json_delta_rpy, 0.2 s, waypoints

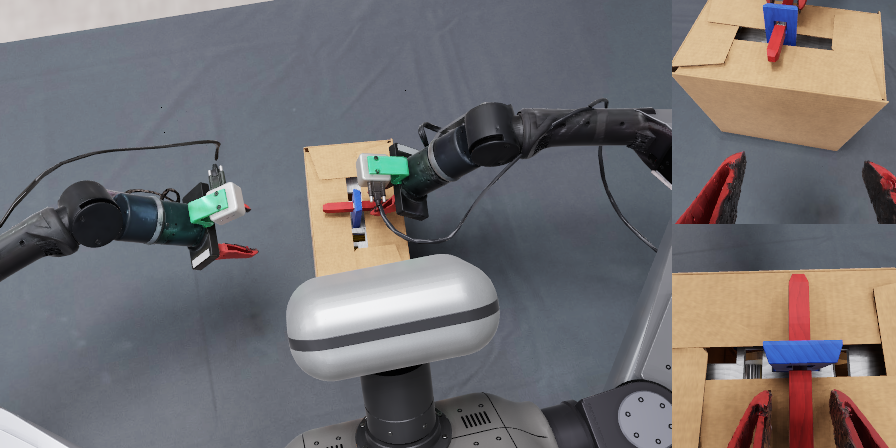R 404 -79 227, 7 62 -78, 99 -13 -1, 31. L 384 121 266, 0 -76 -64, -100 0 1, 60. Camera -26 80 1287, 36 -8 -93, -22 -98 0

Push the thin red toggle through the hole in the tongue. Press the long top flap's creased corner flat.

{"right": {"position": {"x": -3.0, "y": -18.1, "z": 28.5}, "rotation": {"roll": 0.1, "pitch": 0.1, "yaw": 0.2}, "grip": 0.62}, "left": {"position": {"x": 0.5, "y": 0.9, "z": 0.2}, "rotation": {"roll": 0.1, "pitch": -0.1, "yaw": 0.2}}}
